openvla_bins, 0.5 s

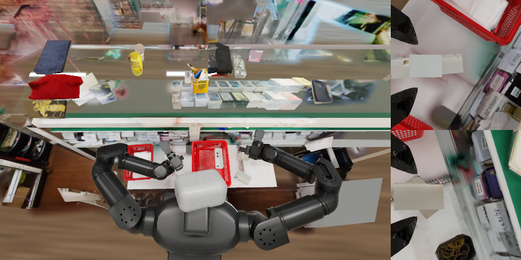R 349 150 1214, 8 15 99, 95 29 -12, 74. L -139 212 1161, -15 19 97, 83 -52 23, 74. Camera 1280, 0 -40 -92

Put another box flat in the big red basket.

130 130 142 127 127 128 91 128 128 128 128 128 128 203
